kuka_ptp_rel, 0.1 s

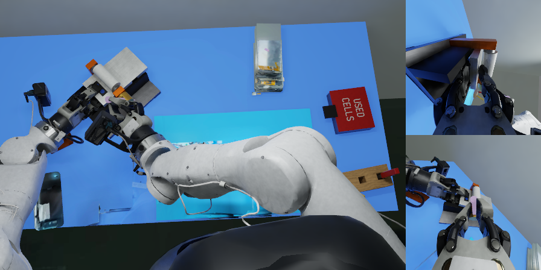R joints -170 114 117 -70 53 45 -39, 529 176 150, 86 47 -20, 51 -73 46, 9. L joints 33 -58 -7 -34 -73 -30 -42, 596 231 73, 66 -72 -22, 13 -18 97, 18. Camera 191 26 1005, 25 -5 -97, -19 -98 0

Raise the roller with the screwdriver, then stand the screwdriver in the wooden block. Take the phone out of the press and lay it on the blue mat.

R: PTP_REL {A1 0.77, A2 -0.05, A3 0.57, A4 -0.77, A5 0.14, A6 0.37, A7 0.13}
R: GRIP(0.0)
L: GRIP(0.0)
